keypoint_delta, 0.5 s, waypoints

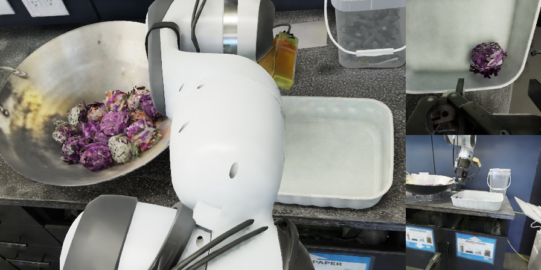R -88 727 574, -15 97 -17, -17 -20 -97, 78. Camera 873, -17 78 61, 98 21 0

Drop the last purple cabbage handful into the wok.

R473619477519502499519504499
